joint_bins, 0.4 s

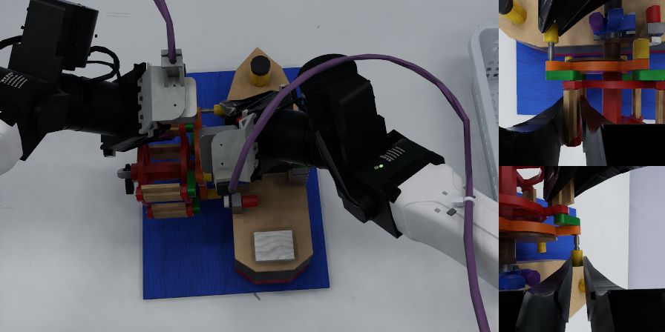R joints 38 95 60 8 -28 -65, 352 31 161, 33 85 -40, 70 6 71, 12. L joints -18 92 71 -37 41 60, 334 103 151, 18 -75 -64, -98 -8 -17, 13. Camera 4 4 860, 37 0 -93, 2 -100 1

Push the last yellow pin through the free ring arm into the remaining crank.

128 128 128 128 128 128 0 128 128 128 128 128 128 0
